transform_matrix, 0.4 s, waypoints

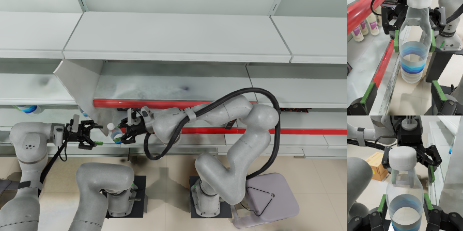R 190 237 289, -19 94 -28, 98 20 1, 57. L 196 309 265, 19 -87 -46, -98 -22 1, 86. Camera -179 -33 1054, 53 -2 -84, 0 -100 2
right matrix: -0.060 0.980 -0.190 0.190 0.270 0.200 0.942 0.237 0.961 0.005 -0.277 0.289; gripper: 0.057
left matrix: 0.113 -0.975 0.189 0.196 -0.445 -0.220 -0.868 0.309 0.889 0.014 -0.459 0.265; gripper: 0.086

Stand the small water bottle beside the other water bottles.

right matrix: -0.047 0.981 -0.188 0.199 0.243 0.194 0.950 0.241 0.969 -0.001 -0.247 0.298; gripper: 0.018
left matrix: 0.110 -0.977 0.182 0.194 -0.444 -0.212 -0.870 0.310 0.889 0.014 -0.457 0.266
